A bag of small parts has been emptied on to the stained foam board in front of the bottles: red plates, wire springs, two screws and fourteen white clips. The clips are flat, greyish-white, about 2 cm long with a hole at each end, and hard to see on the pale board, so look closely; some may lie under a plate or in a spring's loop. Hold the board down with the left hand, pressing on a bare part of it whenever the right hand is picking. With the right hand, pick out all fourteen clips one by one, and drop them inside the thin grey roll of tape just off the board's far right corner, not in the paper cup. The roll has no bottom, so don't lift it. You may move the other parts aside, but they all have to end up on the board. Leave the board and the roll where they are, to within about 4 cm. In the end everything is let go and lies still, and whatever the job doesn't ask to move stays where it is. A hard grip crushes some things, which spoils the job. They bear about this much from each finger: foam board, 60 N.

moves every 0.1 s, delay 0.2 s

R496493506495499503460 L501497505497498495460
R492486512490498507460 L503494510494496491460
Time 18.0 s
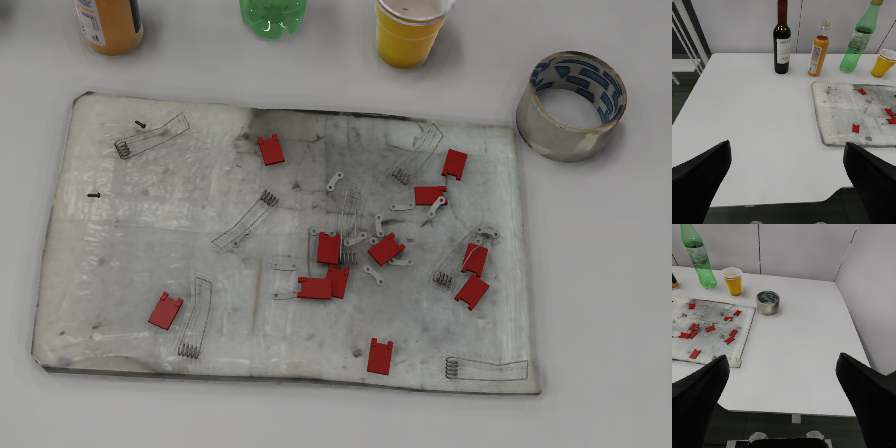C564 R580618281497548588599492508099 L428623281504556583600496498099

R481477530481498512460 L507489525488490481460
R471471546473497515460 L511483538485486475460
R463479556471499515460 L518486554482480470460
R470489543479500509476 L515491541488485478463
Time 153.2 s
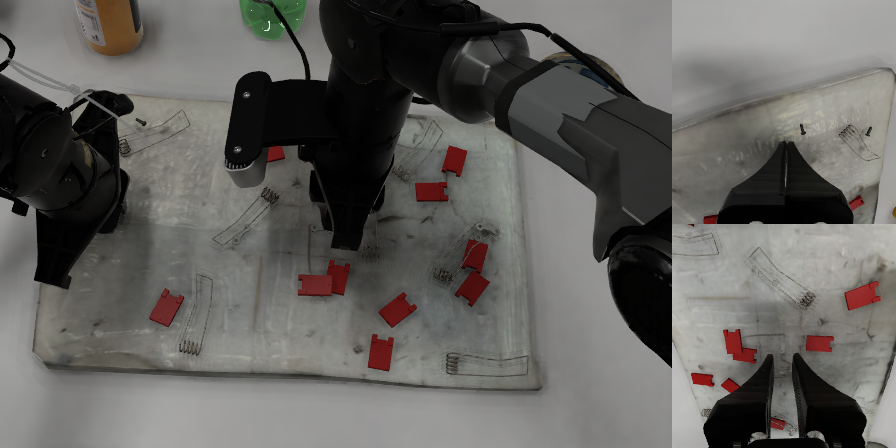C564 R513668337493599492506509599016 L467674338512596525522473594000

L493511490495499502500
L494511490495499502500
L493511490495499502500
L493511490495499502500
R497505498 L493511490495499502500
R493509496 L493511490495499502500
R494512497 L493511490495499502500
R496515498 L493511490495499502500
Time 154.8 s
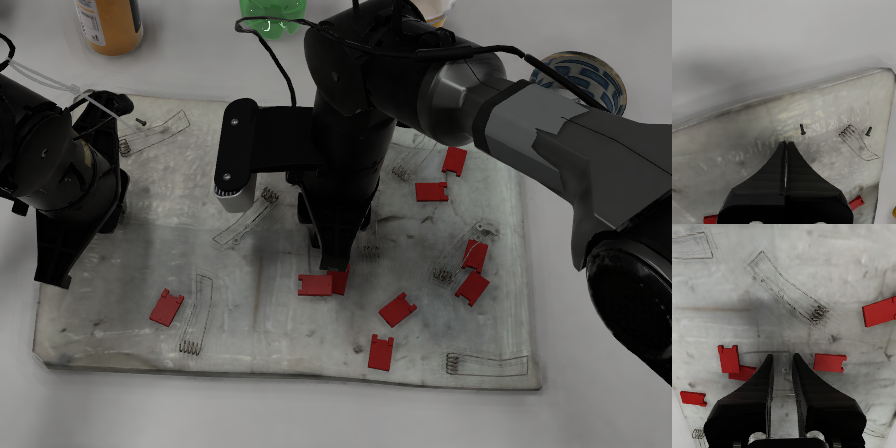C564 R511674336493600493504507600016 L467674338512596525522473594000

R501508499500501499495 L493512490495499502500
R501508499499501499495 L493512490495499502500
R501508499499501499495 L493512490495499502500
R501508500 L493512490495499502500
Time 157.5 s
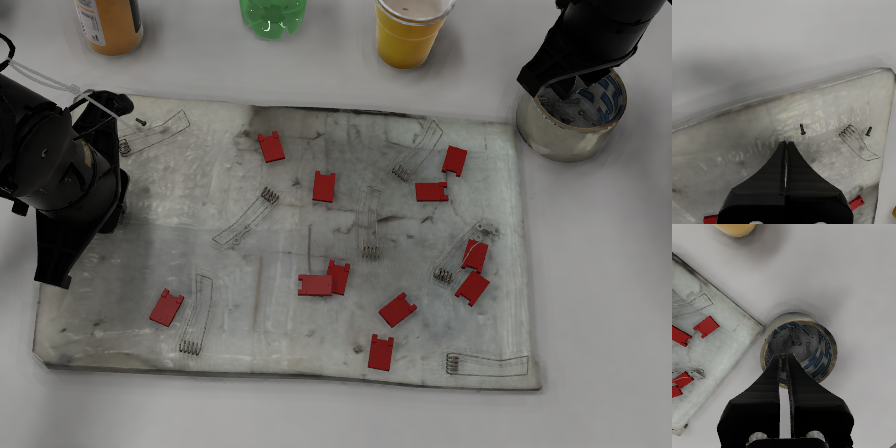C564 R562662366499600508578496562005 L467674338512596525522473594000

R504514503501500500514 L494515490495499502500
R503504502501501500509 L493515490495499502500
R503499502501501500505 L493515490495499502500
R503497502 L494515490495499502500
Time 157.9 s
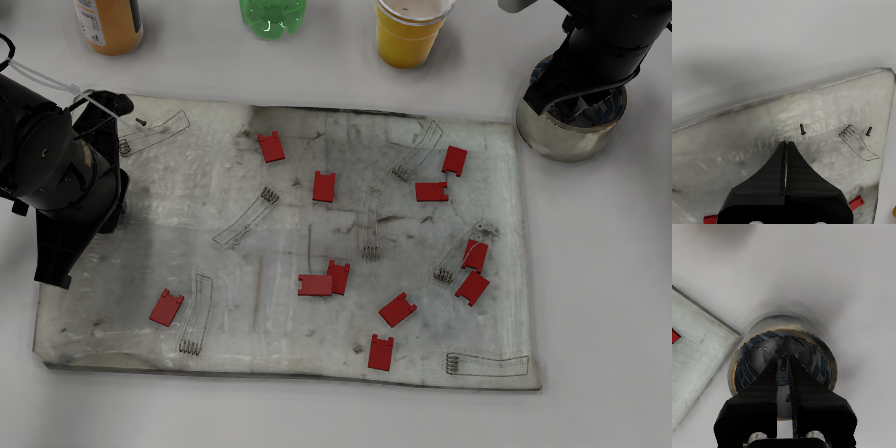C564 R565671367499600508579496561012 L467674338512596525522473594000

R503497502 L494515490495499502500
R503497502 L494515490495499502500
R503497502 L494514490495499502500
R502498501 L494514490495499502500
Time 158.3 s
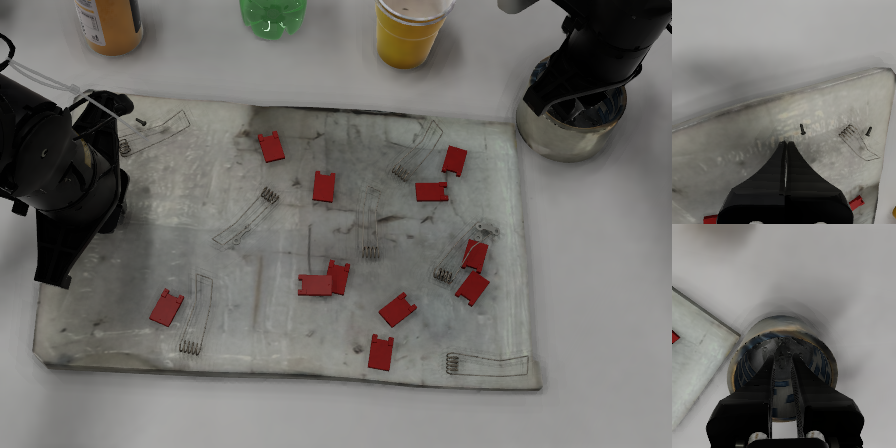C564 R565671367499600508579496561014 L467674338512596525522473594000

R502498501 L494515490495499502500
R501498501 L493515490495499502500
R500498501 L494515490495499502500
R500498501 L494515490495499502500
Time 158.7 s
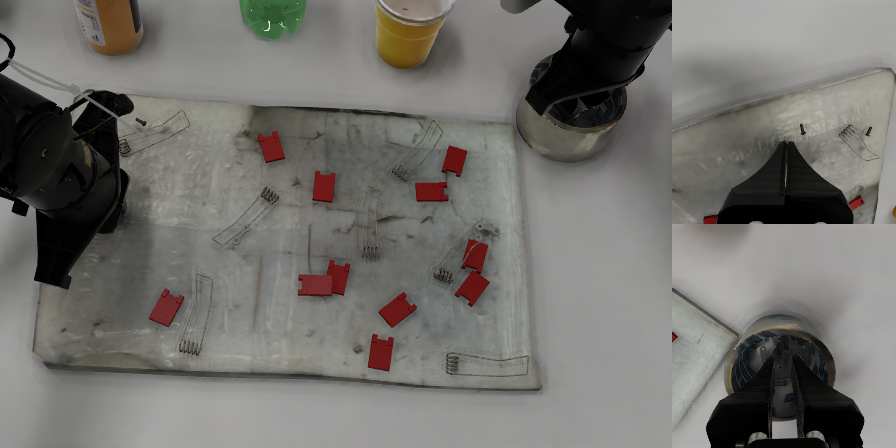C564 R565671367499600509579496561014 L467674338512596525522473594000

L493515490495499502500
L493515490495499502500
L494515490495499502500
L494515490495499502500
R500490500 L494515490495499502500
R500481500 L493515490495499502500
R486469494499506501500 L494515490495499502500
R473461488498513502500 L494515490495499502500
R450472479497527504507 L494515490495499502500
R431487473497537505507 L494515490495499502500
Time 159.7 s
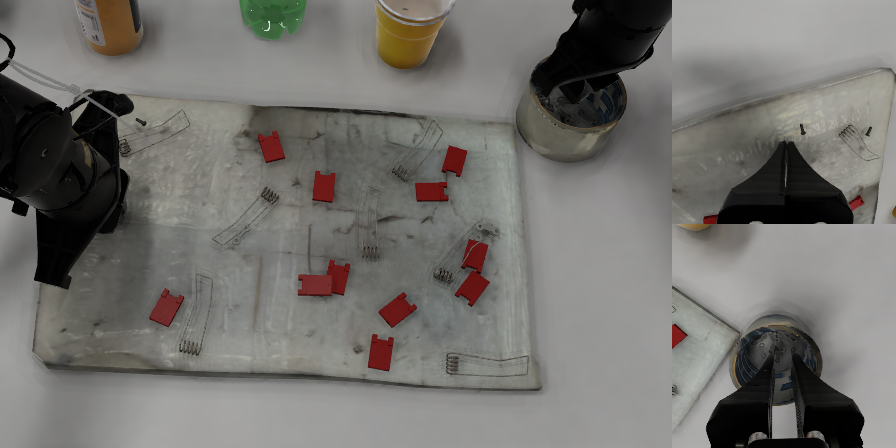C564 R565664368499600510582495558014 L467674338512596525522473594000

R423500470496547506505 L493515490495499502500
R423506469494552507500 L494515490495499502500
R426508469494554507500 L494515490495499502500
R426511469493555507500 L494515490495499502500
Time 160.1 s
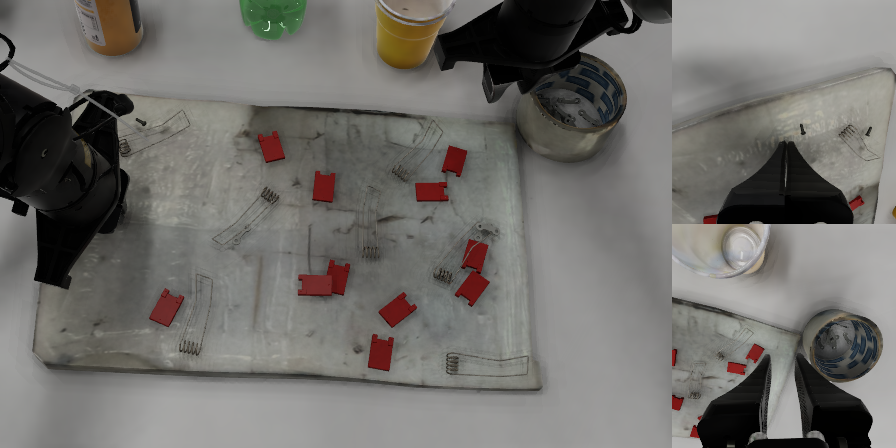C564 R544658361498600509598500521021 L467674338512596525522473594000

R424512469494552507500 L493515490495499502500
R423513468494549506500 L493515490495499502500
R430514470495536505500 L494515490495499502500
R439515473496526504500 L494515490495499502500
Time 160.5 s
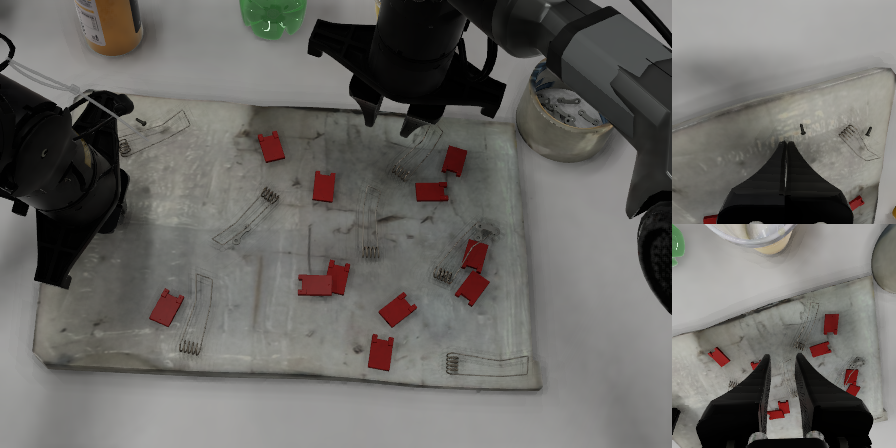C564 R520660353496600507593507463021 L467674338512596525522473594000

R458517479496513502500 L493515490495499502500
R474518484497507500500 L493515490495499502500
R488514490497502499500 L494515490495499502500
R494509493 L494515490495499502500
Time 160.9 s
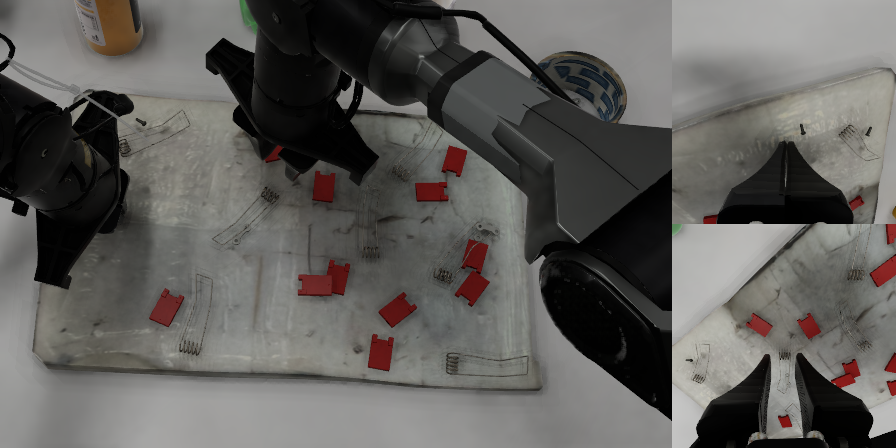C564 R501663346494600506579509439021 L467674338512596525522473594000

R497506495 L493515490495499502500
R497504495 L494515490495499502500
R497505495 L494515490495499502500
R497505495 L493515490495499502500
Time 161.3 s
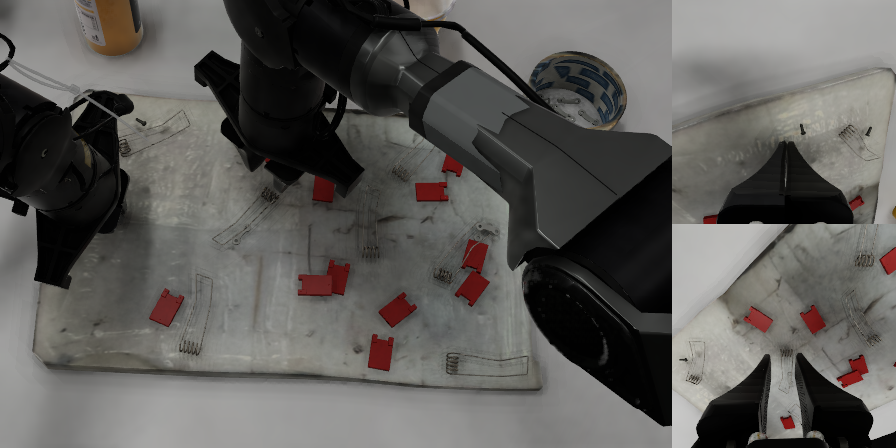C564 R500665345494600506578508438021 L467674338512596525522473594000

R498504496 L493515490495499502500
R498503497 L494515490495499502500
R499502498 L494515490495499502500
L493514490495499502500
L494514490495499502500
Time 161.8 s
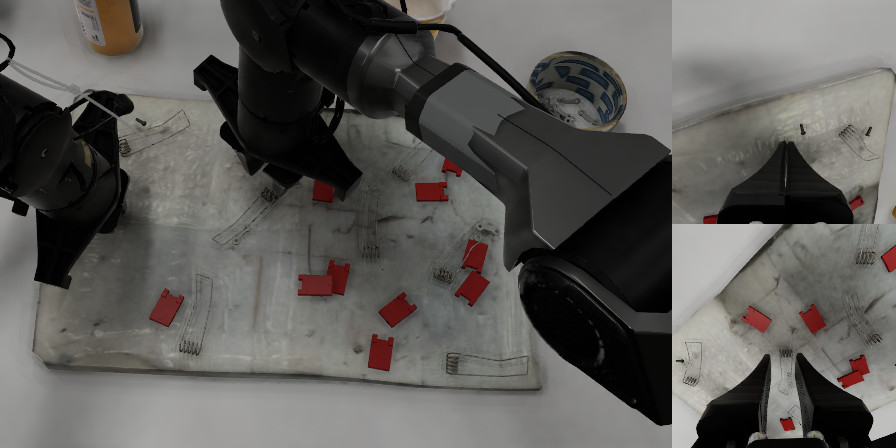C564 R499666344495600505578507438021 L467674338512596525522473594000

L493515490495499502500
R499505498 L494515490495499502500
R498511496499501500500 L494515490495499502500
R498515496 L494515490495499502500
R499517497 L493515490495499502500
R499515500 L493515490495499502500
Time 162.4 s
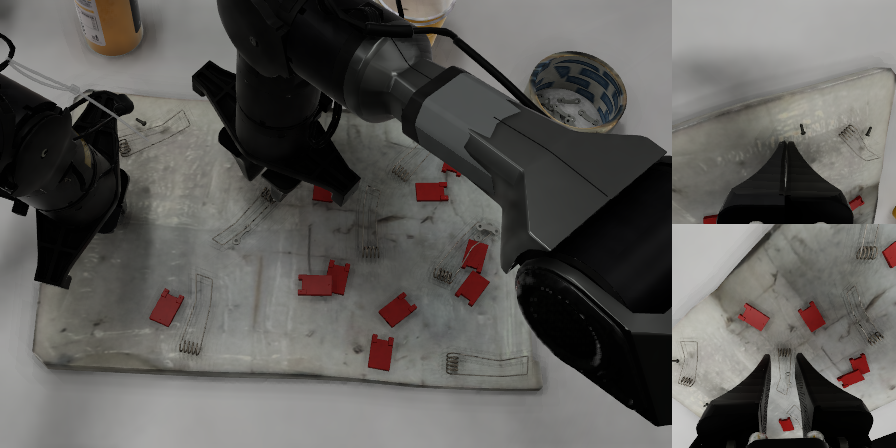C564 R499668343495600504578506438021 L467674338512596525522473594000

R499512501 L494515490495499502500
R500508501 L494515490495499502500
R500505500 L494514490495499502500
R500503500 L493514490495499502500
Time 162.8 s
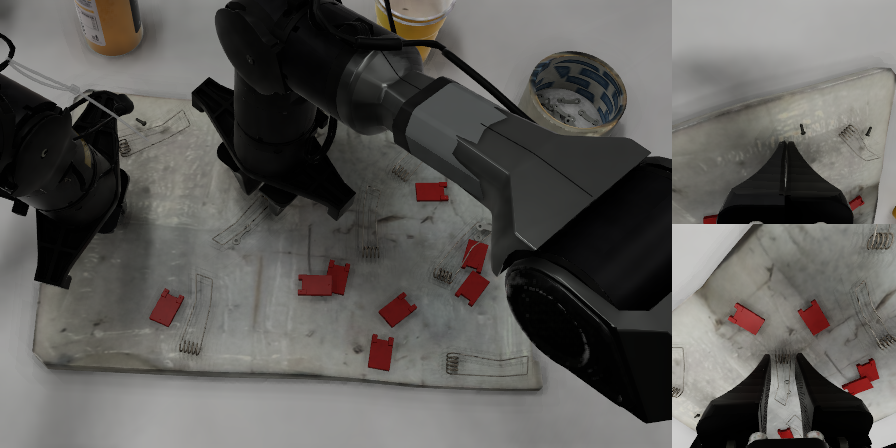C564 R499672343495600503578506437021 L467674338512596525522473594000

R500502500 L493515490495499502500
L493515490495499502500
L494515490495499502500
R500501500500500500484 L494515490495499502500
R500501500500500500484 L494514490495499502500
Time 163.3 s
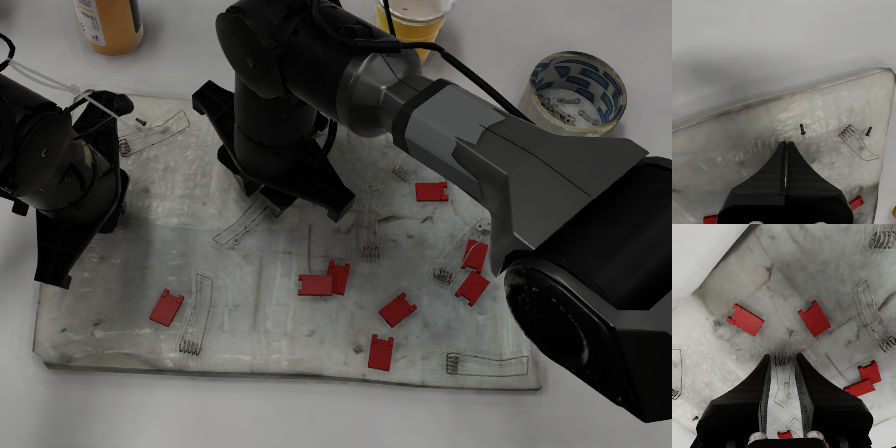C564 R499672343495600503578506437021 L467674338512596525522473594000

R500500500500500500493 L494514490495499502500
L493515490495499502500
L494515490495499502500
L494514490495499502500
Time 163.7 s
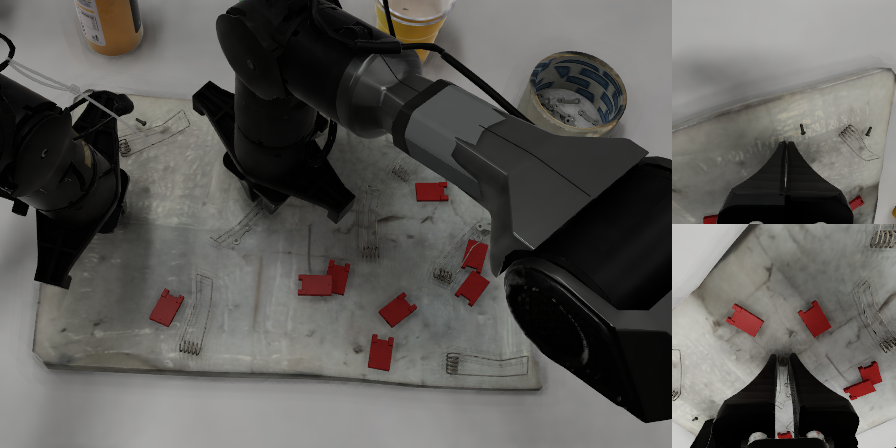C564 R499672343495600503577506437010 L467674338512596525522473594000

R500496500 L493514490495499502500
R500491500 L493515490495499502500
R500482500 L494515490495499502500
R499472501501500501491 L494514490495499502500
R500469501 L494514490495499502500
R500471501 L494515490495499502500
R500480500 L494514490495499502500
R500487500 L493514490495499502500
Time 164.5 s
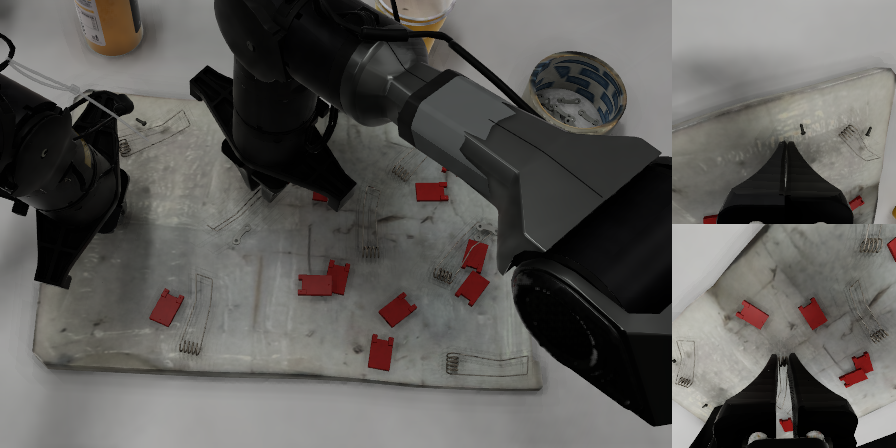C564 R498667343494600504577507437009 L467674338512596525522473594000

R500491500501500500504 L494514490495499502500
R500492500 L494514490495499502500
R500493500 L493514490495499502500
R501493501501500501490 L493514490495499502500
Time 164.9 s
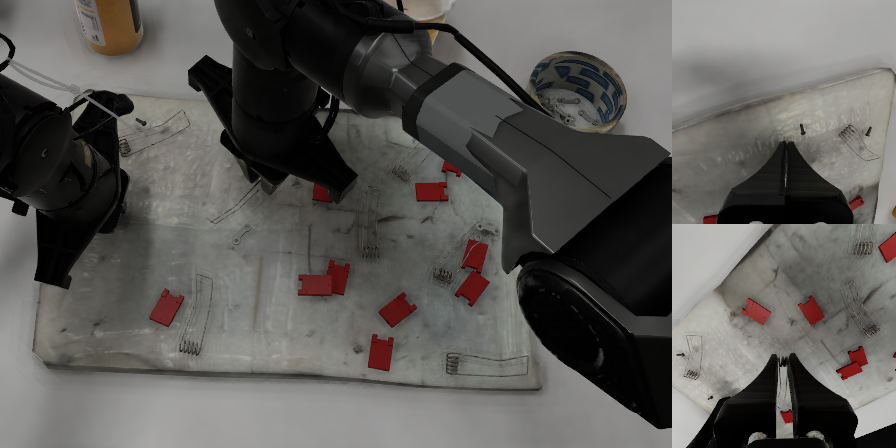C564 R498665343494600504577507437009 L467674338512596525522473594000

R501495501 L494514490495499502500
R501497500500500500504 L494514490495499502500
L493514490495499502500
L493514490495499502500
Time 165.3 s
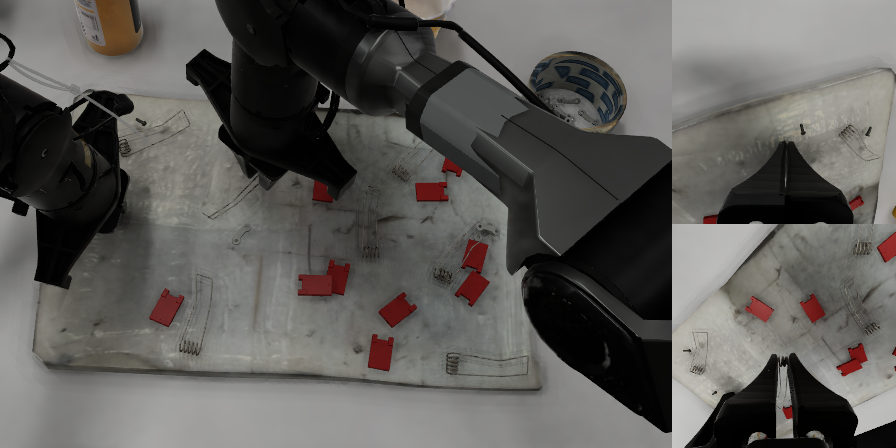C564 R498663343493600505577508437009 L467674338512596525522473594000

R501500500500500500490 L494514490495499502500
L494514490495499502500
R493503507502500502504 L493514490495499502500
R485505514504500503500 L494514490495499502500
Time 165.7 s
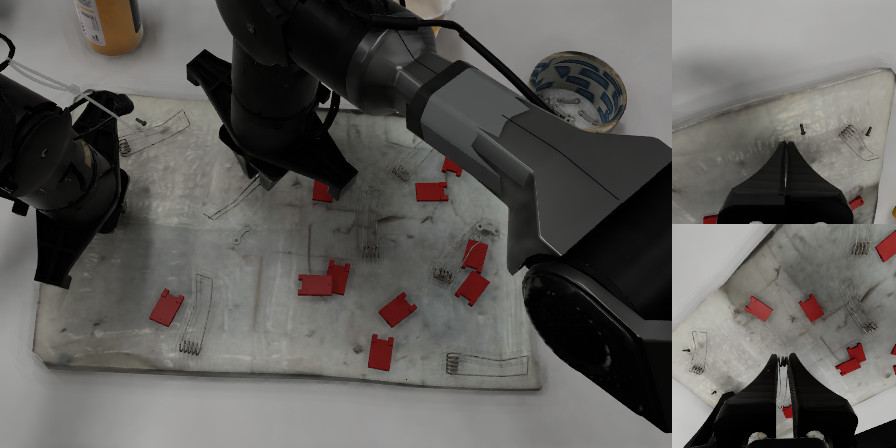C564 R498663343494600504577508437009 L467674338512596525522473594000

R481516518504500503500 L494514490495499502500
R482528517502500501490 L494514490495499502500
R488529511500500499491 L493514490495499502500
R494525506499500498504 L493514490495499502500
